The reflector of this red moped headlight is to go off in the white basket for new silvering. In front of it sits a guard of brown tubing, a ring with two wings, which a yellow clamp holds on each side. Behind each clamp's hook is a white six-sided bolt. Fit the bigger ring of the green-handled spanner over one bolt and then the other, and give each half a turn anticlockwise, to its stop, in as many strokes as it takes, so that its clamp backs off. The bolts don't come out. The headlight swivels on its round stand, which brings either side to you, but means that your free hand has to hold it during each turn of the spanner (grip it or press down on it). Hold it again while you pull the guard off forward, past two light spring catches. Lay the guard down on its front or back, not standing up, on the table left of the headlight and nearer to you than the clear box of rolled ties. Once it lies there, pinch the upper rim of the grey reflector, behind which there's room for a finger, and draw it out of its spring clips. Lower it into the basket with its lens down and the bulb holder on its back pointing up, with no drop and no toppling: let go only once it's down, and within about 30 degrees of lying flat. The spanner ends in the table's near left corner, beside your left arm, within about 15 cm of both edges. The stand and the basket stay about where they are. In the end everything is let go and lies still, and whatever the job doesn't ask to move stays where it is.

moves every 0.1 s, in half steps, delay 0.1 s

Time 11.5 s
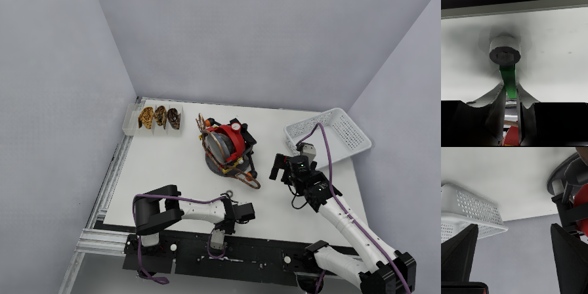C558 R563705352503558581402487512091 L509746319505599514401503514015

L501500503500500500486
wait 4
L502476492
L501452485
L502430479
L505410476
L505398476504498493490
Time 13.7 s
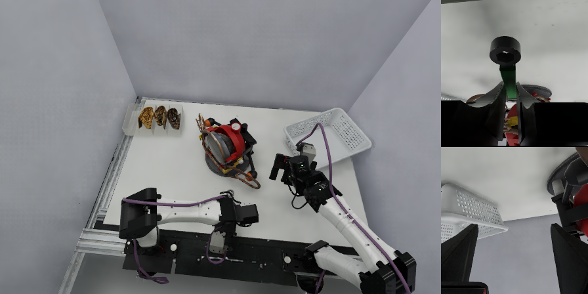C558 R563705352503558581402487512091 L508728313505599512401503514015

L503500504
L503500504
L501502503
hold
hold
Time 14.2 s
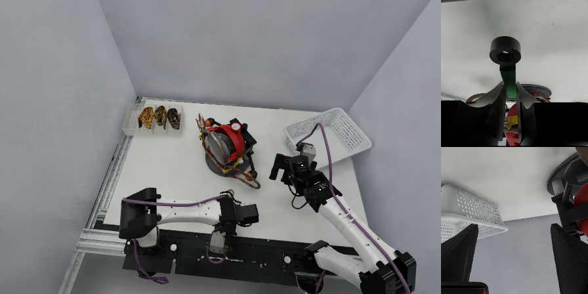C558 R563705352503558581402487512091 L508728313505599513401503513015

hold
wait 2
R482474518498484499500 L504478497505490489490
R464450536495468497500 L505452494509480478490
R447426552495452497500 L507430490513470466490
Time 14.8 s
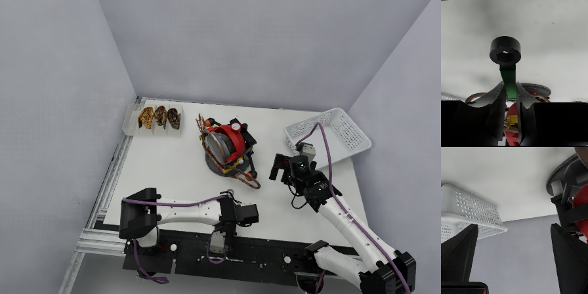C558 R562705352499560580401488508091 L509727313506599515401504511015

R440408562499444497500 L509412491513466457490
R444414555501440498500 L507412495512462454490
R443424547499438497500 L505418498510460453490
R446432545500436496500 L506426501508458453490
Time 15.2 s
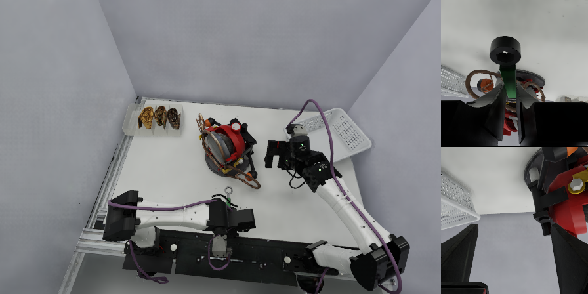C558 R553692362479559578402488483091 L509716310522595523403523498015

R445434542502436496500 L508426502506458452490
R448438541505436498495 L510430507505456449490
R449440539506436501495 L511432510505456449490
R449444539510436503495 L513436513504456448490
